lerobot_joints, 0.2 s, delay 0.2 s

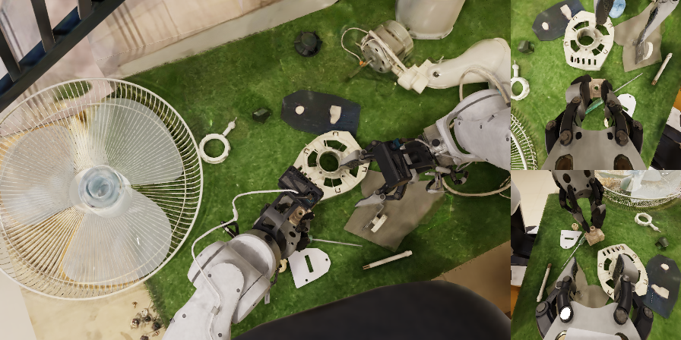R joints -7 -46 -54 -57 -57 -33 -65, 367 -221 88, -3 91 -41, 100 3 -1, 67. L joints 76 -89 -45 -87 84 -15 -42, 351 -124 72, 37 -63 -69, -86 -51 1, 16. Camera 188 12 1074, 25 -8 -96, -31 -95 0
{"right_j1.pos": -7.1, "right_j2.pos": -46.3, "right_j3.pos": -53.6, "right_j4.pos": -56.7, "right_j5.pos": -56.8, "right_j6.pos": -33.1, "right_j7.pos": -65.1, "right_grip.pos": 56, "left_j1.pos": 75.7, "left_j2.pos": -88.7, "left_j3.pos": -44.7, "left_j4.pos": -86.7, "left_j5.pos": 84.4, "left_j6.pos": -14.9, "left_j7.pos": -41.8, "left_grip.pos": 14}

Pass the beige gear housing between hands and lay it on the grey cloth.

{"right_j1.pos": -6.2, "right_j2.pos": -47.2, "right_j3.pos": -52.3, "right_j4.pos": -61.7, "right_j5.pos": -53.7, "right_j6.pos": -31.8, "right_j7.pos": -58.9, "right_grip.pos": 56, "left_j1.pos": 68.7, "left_j2.pos": -85.7, "left_j3.pos": -45.2, "left_j4.pos": -85.3, "left_j5.pos": 77.7, "left_j6.pos": -29.5, "left_j7.pos": -42.8, "left_grip.pos": 0}
